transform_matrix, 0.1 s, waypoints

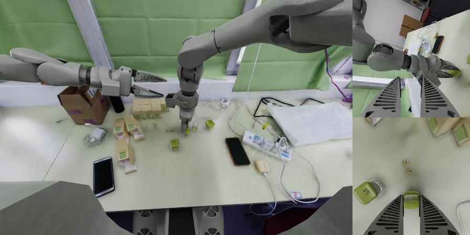R 335 -28 33, 0 -1 -100, 95 -32 0, 40. L 345 78 284, 17 -94 -29, -30 23 -92, 53. Base. Head 0 48. Camera -114 25 619, 67 -1 -74, 0 -100 1
right matrix: 0.322 0.947 -0.003 0.335 0.947 -0.322 -0.006 -0.028 -0.006 -0.001 -1.000 0.033; gripper: 0.040
left matrix: -0.937 -0.305 0.173 0.345 -0.249 0.234 -0.940 0.078 0.246 -0.923 -0.295 0.284; gripper: 0.053
base: 0.000 0.000 0.000
head: 0.000 0.836

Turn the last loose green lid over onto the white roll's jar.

right matrix: 0.326 0.945 0.008 0.335 0.945 -0.326 0.005 -0.040 0.007 0.006 -1.000 0.072; gripper: 0.035
left matrix: -0.937 -0.305 0.168 0.345 -0.244 0.231 -0.942 0.077 0.248 -0.924 -0.291 0.284; gripper: 0.054
head: 0.000 0.833
